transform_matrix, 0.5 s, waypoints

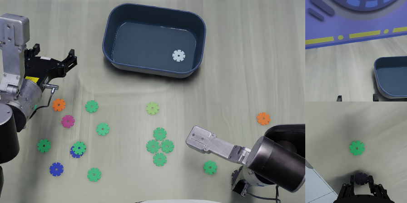R 209 -193 32, 0 0 -100, 86 -51 0, 32. L 462 216 156, 81 -14 -57, -17 -98 -1, 69. Camera 149 2 858, 28 0 -96, -1 -100 -1
right matrix: 0.508 0.861 0.004 0.209 0.861 -0.508 0.002 -0.193 0.004 0.002 -1.000 0.032; gripper: 0.032
left matrix: 0.564 -0.174 0.807 0.462 -0.106 -0.985 -0.138 0.216 0.819 -0.008 -0.574 0.156; gripper: 0.069

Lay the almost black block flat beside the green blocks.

right matrix: 0.505 0.863 0.005 0.219 0.863 -0.505 0.004 -0.050 0.006 0.002 -1.000 0.038; gripper: 0.024
